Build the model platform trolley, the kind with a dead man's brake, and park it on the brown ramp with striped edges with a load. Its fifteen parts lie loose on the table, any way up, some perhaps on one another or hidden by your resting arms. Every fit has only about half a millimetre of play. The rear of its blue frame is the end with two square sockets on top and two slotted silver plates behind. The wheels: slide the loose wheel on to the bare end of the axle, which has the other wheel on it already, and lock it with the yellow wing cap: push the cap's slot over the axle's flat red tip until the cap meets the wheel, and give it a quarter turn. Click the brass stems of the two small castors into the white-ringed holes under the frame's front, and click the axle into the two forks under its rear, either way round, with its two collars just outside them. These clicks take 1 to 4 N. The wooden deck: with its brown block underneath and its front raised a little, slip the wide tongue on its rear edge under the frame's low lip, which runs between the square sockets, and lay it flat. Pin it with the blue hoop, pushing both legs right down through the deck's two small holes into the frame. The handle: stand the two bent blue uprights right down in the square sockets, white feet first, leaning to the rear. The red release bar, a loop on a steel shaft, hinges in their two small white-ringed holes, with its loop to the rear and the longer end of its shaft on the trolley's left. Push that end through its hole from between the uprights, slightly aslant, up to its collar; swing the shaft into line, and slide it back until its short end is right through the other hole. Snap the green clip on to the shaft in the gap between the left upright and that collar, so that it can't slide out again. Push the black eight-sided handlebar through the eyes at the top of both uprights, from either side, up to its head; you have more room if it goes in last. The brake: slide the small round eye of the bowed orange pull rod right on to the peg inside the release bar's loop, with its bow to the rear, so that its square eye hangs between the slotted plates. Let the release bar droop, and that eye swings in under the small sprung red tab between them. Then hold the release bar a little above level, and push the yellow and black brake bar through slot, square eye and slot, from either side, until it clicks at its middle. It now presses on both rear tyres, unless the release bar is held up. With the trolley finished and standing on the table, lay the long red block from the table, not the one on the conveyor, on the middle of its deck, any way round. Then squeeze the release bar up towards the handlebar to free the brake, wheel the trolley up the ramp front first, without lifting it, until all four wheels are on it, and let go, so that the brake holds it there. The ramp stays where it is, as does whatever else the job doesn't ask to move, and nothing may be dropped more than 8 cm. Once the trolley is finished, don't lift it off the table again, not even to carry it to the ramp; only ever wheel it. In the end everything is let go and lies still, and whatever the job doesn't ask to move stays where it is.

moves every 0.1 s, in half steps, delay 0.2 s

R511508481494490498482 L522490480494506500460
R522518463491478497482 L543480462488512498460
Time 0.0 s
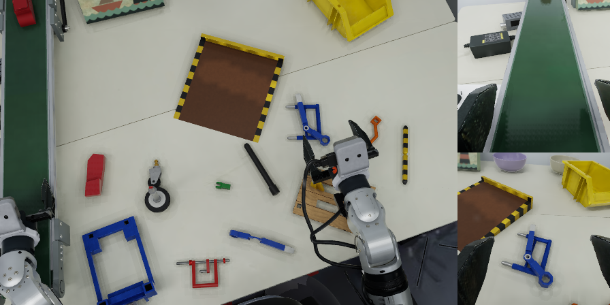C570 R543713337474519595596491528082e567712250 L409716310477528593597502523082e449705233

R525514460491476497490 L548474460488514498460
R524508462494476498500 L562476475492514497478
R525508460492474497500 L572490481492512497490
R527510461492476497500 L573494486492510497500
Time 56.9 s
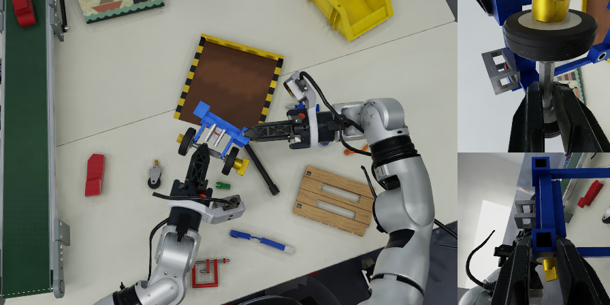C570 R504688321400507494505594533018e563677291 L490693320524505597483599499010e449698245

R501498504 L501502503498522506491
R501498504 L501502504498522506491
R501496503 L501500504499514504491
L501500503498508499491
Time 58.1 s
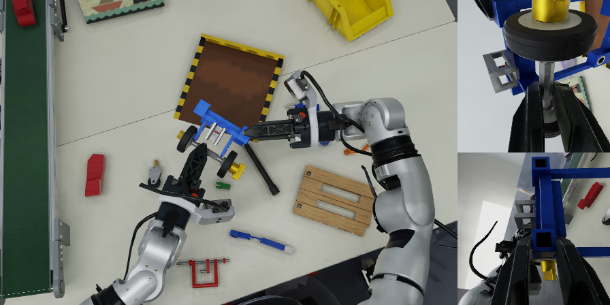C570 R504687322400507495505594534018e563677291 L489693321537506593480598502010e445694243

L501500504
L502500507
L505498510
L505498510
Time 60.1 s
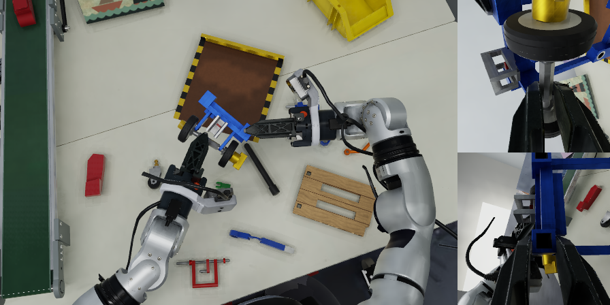C570 R504687323400507496505594535018e563676291 L490692325541507591475597503010e446692246

L504500499
R504500506 L503502503
R505500510 L502502505
R504498508 L504500508
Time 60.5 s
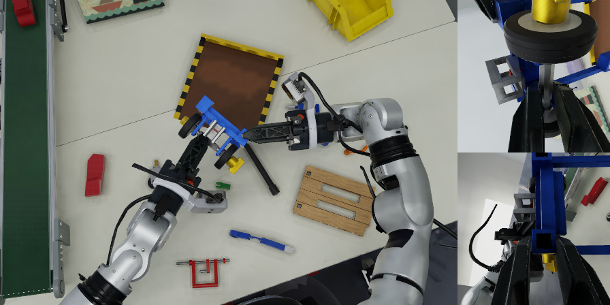C570 R503687321400506493504595532018e562677291 L490691325548507588475597506010e444690246

R504500508 L506500508
R502500505 L507500509
L508500507
L508500507
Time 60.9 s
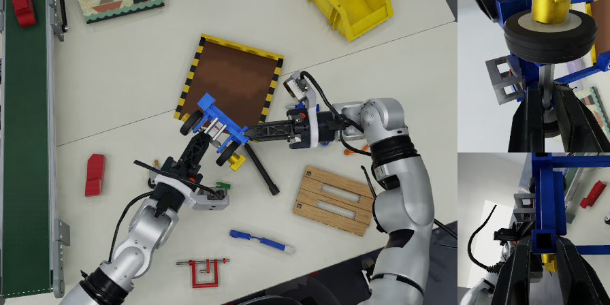C570 R504687322400506495504594534018e563676291 L491690326547507588475597506010e445690247

L510500508
R497502497 L507498505
R498502495 L505498504
R496500494 L506498500
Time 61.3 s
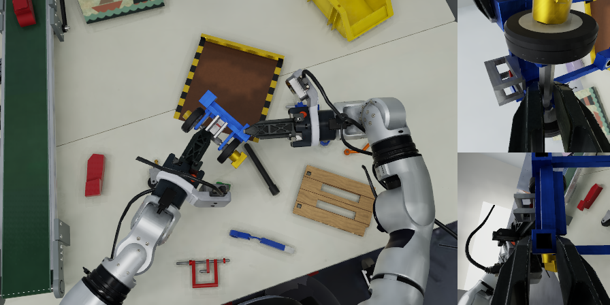C570 R504687323400507496505594535018e563676291 L491691327547508588475597505009e446690248

R496500494 L504496499
R498500495 L504496501
R498500495 L506496500
R498500495 L504496499
R498500495 L504496499
R498500495 L502498501500500500514
R498500495 L500500500500500500507
R497500497
R501504503 L503498499
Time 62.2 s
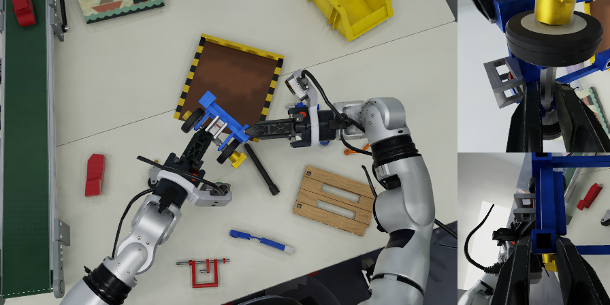C570 R504687322400506494503594534018e563676291 L492691327547509588475597504017e446690248

R501504503
R501504503 L503496499
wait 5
L493498485
L484496469
L479494458
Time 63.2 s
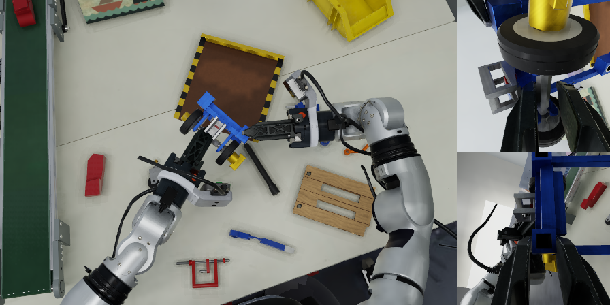C570 R504687321400506494503594533018e562676291 L491691327547509588475597504016e445690247

R503498503 L477494458
R507494481510494508490 L453494464494492492521
R512494460516486514490 L431496473489484483521
R512490449519480519490 L425494479487482478512
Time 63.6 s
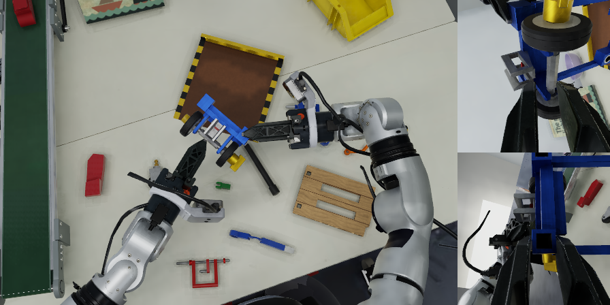C570 R504689321400508494505594535018e564677290 L487689319548507588476597505025e441688240

R508480441523476525490 L425494479486480474500
R512484436527476525490 L419498477483478471500
R512490449523482519490 L438500484487482476500
R506486472514490514490 L437500486486480474500
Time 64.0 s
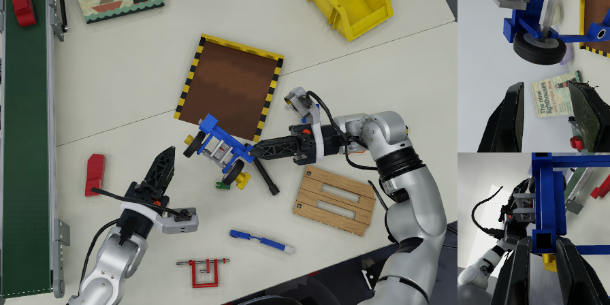C570 R507689311402499482491589544018e568681287 L474688315539508592490599495036e438685232

R503486492507496509490 L429504483483476471500
R504492501 L421510483480472467500
R504496501 L427510485480472465500
R504496501 L434514487480472465500
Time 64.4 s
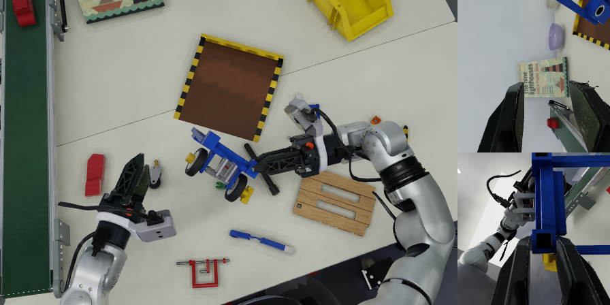C570 R507688307403495476484586549018e571682285 L464688311528510595509599487036e436682225

R502494501 L439518487479470465500
R502496501 L446522489479470465500
R502496501 L452528491479470465500
L456532493479470465500
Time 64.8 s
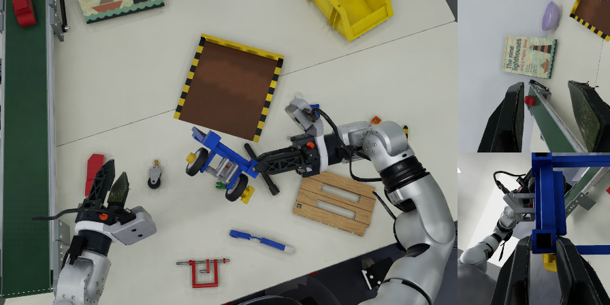C570 R507688308403495477484585549018e571682285 L455689309516515597532593480036e436680221

L460536494479472465500
L464538494476472466500
L466540494476470466500
L470542494476470466500e505526515
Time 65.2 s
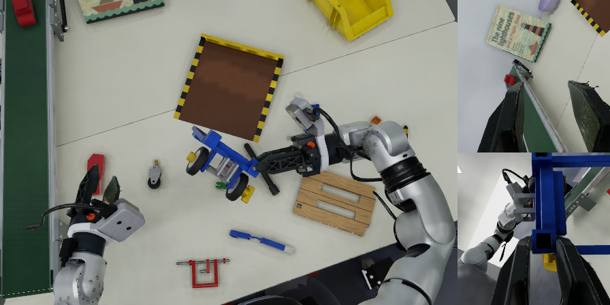C570 R507688308403494477483585549018e571682285 L451693309506523597555581478036e436682221

L474542495476472466500e506530519
L476542496475470468500
L478544496475470468500
L484552497473470467500
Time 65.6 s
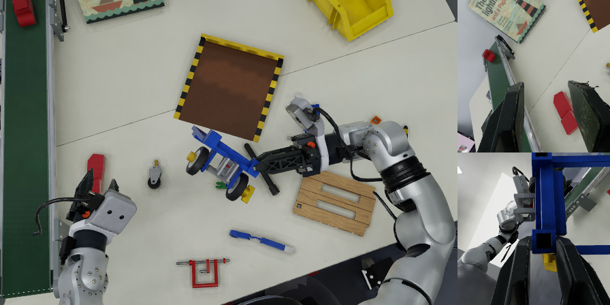C570 R507687308403494477483585549018e571682285 L449697309498533594574564479036e438686225

L491556497474470465500
L500560500473470467500
L504562501473472467500
L513566505473472467500
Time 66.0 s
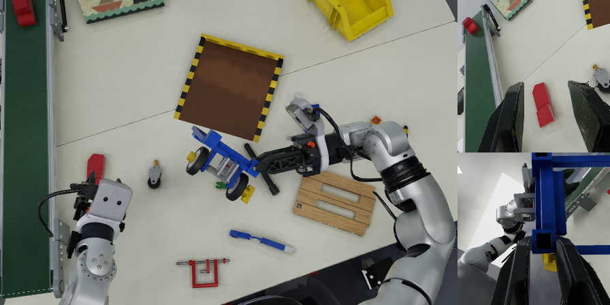C570 R507687308403494477483585549018e571682285 L450703310493543590587546485036e440691232

L521568507473472467500
L531570509475474470500
L530566506475476474500
L522556504480482480500e527514520
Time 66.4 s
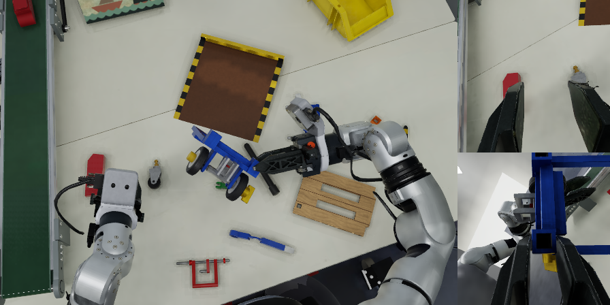C570 R507687308403494477483585549018e571682285 L456712313490556582597522497036e449700242

L520546503484486486500e513504511
L524540504488492487500
L532536505489496488500
L522532504490496492500
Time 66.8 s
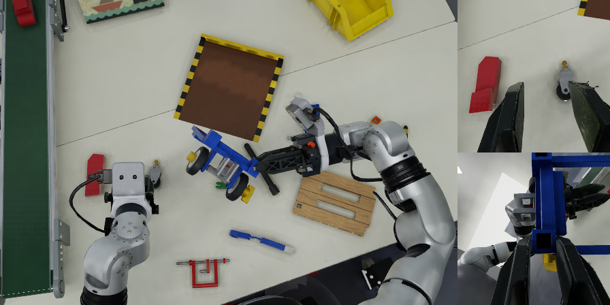C570 R507687308403494477483585549018e571682285 L461719315488563576599511506036e455703247

L521528501492498493500
L517524500493498495500
L517522500493498495500e497498501
L517524500491498495500e497496501
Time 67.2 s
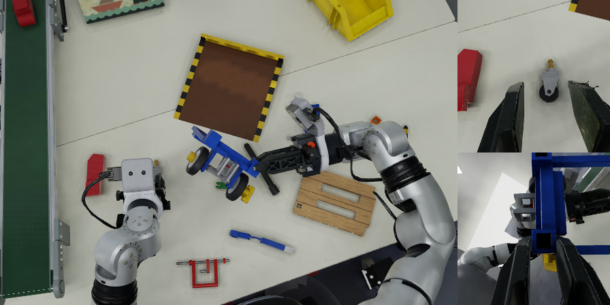C570 R507687308403494477483585549018e571682285 L464722316489566575599507509036e457704248

L519526500491500495500
L517522500493502495500
L510516497
L508512496
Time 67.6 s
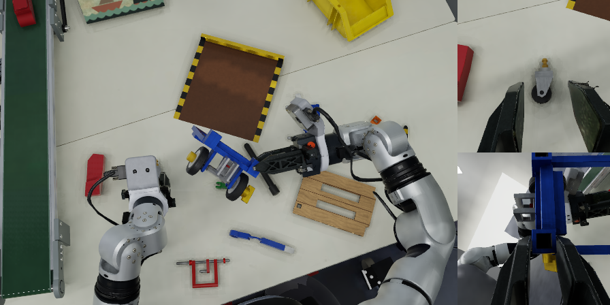C570 R507687308403494477483585549018e571682285 L466724317489568573599504512036e458704249

L508512496
L508512496
L508512496
L504508495
L501506496
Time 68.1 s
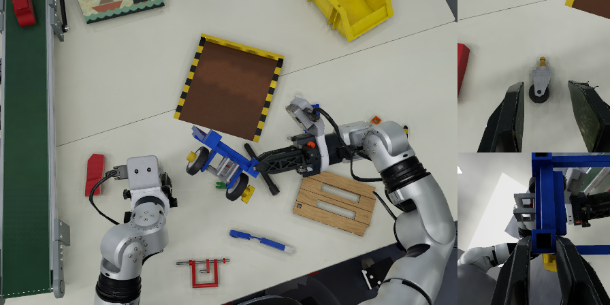C570 R507687308403494477483585549018e571682285 L466724317490568572599504511036e458704249

L501504498
hold
hold
hold
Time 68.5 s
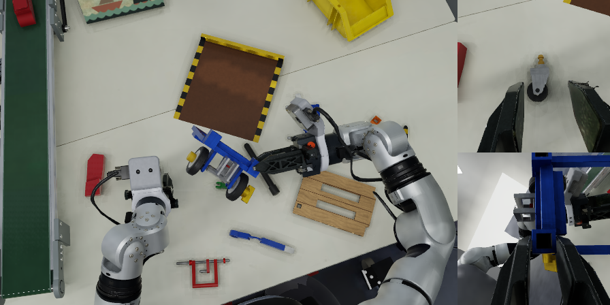C570 R507687308403494477483585549018e571682285 L466725317490569572599504510036e458704249

hold
L495524513500498500500
L493546525501496498500
L487548529502494501500
L488540528
L494528523
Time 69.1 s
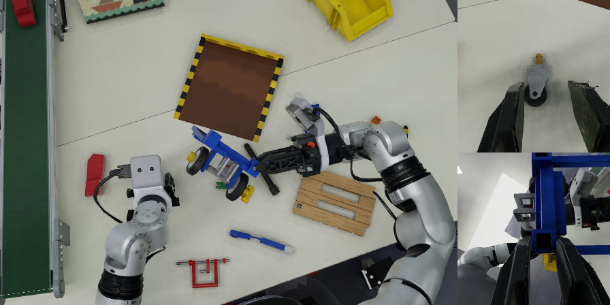C570 R507687308403494477483585549018e571682285 L466731319490569571599502511036e458704249

L496520522
L497510516
L497500509
L500494506504500501464
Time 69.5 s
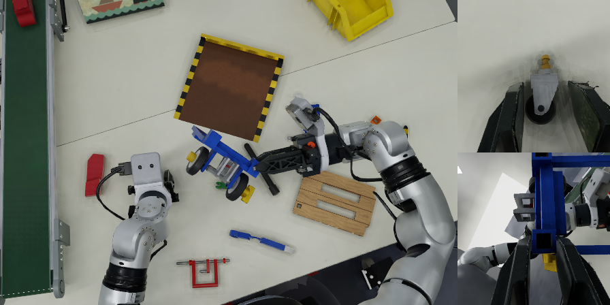C570 R507687308403494477483585549018e571682285 L465737322490570571599502512036e459704250

L500492506504500501464
L500492506504500501478
L500492506504500501478
L501494504502500501478
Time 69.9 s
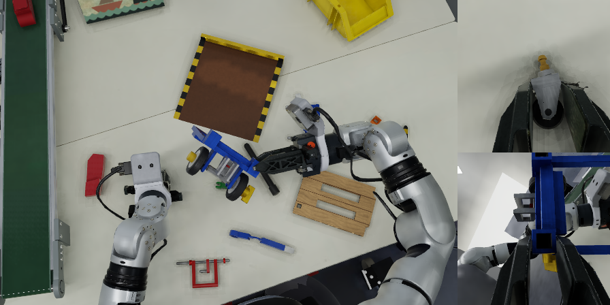C570 R507687308403494477483585549018e571682285 L465737322490570571599503512023e459704250

L501478503
L501462503
L502452501
L501450498
